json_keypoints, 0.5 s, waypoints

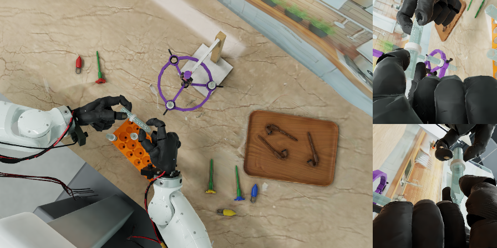R 371 28 222, -1 97 26, -100 -1 0, 13, tips -22 -120 186, -7 -146 194, -24 -119 109, -11 -114 98, 0 -120 88. L 373 92 219, 43 -87 26, 50 -1 -87, 12, tips -33 141 198, -28 154 190, -32 128 106, -16 126 95, -5 130 83. Camera 352 -123 1292, 9 6 -99, 61 -79 0
{"right": {"points": [372.5, -87.4, 190.9, 388.1, 28.7, 222.1, 354.9, 28.3, 222.2], "thumb": [-22.3, -120.1, 185.6], "index": [-6.7, -145.5, 193.6], "middle": [-24.1, -119.1, 108.5], "ring": [-11.2, -113.6, 98.4], "little": [0.0, -120.3, 88.3]}, "left": {"points": [321.1, 196.0, 188.3, 380.6, 91.9, 205.1, 364.6, 92.2, 232.8], "thumb": [-33.2, 141.0, 198.1], "index": [-27.5, 153.9, 190.0], "middle": [-32.1, 128.1, 105.6], "ring": [-15.8, 126.0, 95.0], "little": [-5.2, 130.3, 83.1]}}

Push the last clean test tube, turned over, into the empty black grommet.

{"right": {"points": [373.0, -88.4, 191.1, 396.9, 27.7, 222.1, 346.8, 27.2, 222.2], "thumb": [-28.7, -115.6, 187.3], "index": [-10.9, -155.4, 199.6]}, "left": {"points": [321.1, 196.0, 188.4, 377.6, 92.0, 210.3, 367.6, 92.1, 227.6], "thumb": [-33.2, 141.2, 198.0]}}
